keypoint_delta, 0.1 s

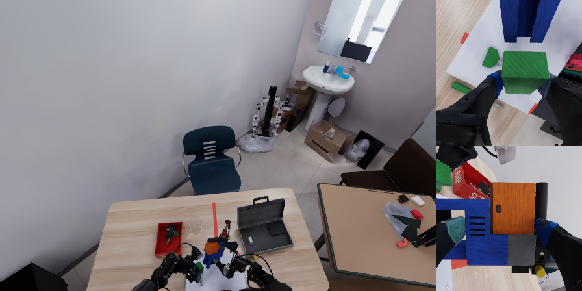R -17 1112 377, -89 1 46, 28 -79 55, 83. L -108 1172 306, 49 87 6, 60 -29 -75, 40. Camera 1256, -1 71 70, 100 1 0

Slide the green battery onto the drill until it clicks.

R500500500505486510495514491 L504503502492503509507496488
